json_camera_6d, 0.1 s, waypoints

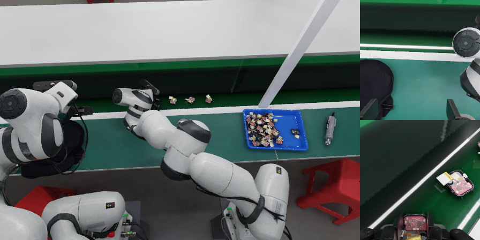R -136 -119 1317, 43 -3 90, 73 60 -33, 35. L -395 -25 839, -5 2 100, 100 -8 5, 90. Camera 1113, 1 -48 -88
{"right": {"position": [-0.136, -0.119, 1.317], "rotation": [0.531, -0.798, -0.284, 0.728, 0.601, -0.329], "gripper": 0.035}, "left": {"position": [-0.395, -0.025, 0.839], "rotation": [-0.078, -0.997, 0.019, 0.996, -0.077, 0.051], "gripper": 0.090}}

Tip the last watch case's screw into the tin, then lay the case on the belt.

{"right": {"position": [-0.137, -0.119, 1.317], "rotation": [0.537, -0.796, -0.279, 0.728, 0.604, -0.325], "gripper": 0.049}, "left": {"position": [-0.395, -0.025, 0.839], "rotation": [-0.078, -0.997, 0.019, 0.996, -0.077, 0.051], "gripper": 0.090}}
